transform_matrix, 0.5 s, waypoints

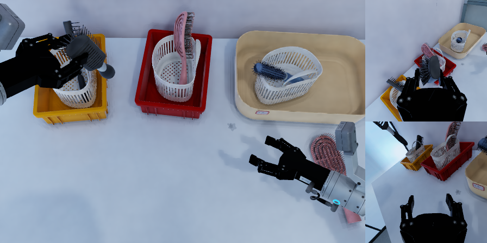R 414 -187 146, 54 81 -24, 71 -59 -38, 72. L 504 175 371, 72 -59 -37, -68 -71 -19, 38. Camera 148 -2 852, 43 -1 -90, 1 -100 2
right matrix: 0.448 0.712 0.541 0.414 -0.038 -0.589 0.807 -0.187 0.893 -0.383 -0.237 0.146; gripper: 0.072
left matrix: 0.147 -0.683 0.715 0.504 -0.387 -0.705 -0.594 0.175 0.910 -0.190 -0.369 0.371; gripper: 0.038

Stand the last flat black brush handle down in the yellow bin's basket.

right matrix: 0.741 0.351 0.573 0.371 0.050 -0.879 0.473 -0.307 0.670 -0.322 -0.669 0.132
left matrix: 0.114 -0.173 0.978 0.535 -0.178 -0.972 -0.151 0.294 0.977 -0.157 -0.142 0.297; gripper: 0.000
